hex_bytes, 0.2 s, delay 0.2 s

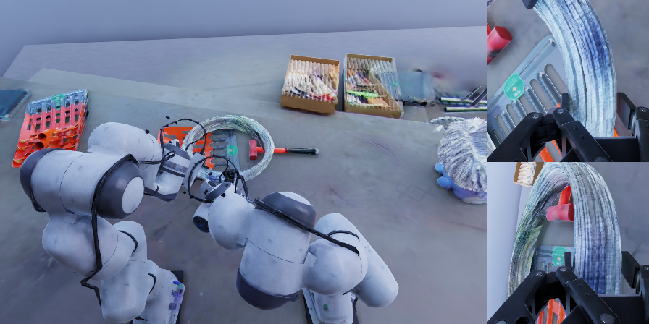R -47 1002 601, 30 49 82, 16 82 -55, 54. L -192 988 617, 46 84 28, -46 49 -74, 53. Camera 1093, -2 83 56, 100 2 0

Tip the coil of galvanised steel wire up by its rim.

7FC7F88028047F980C0D08008008007F9807801E22
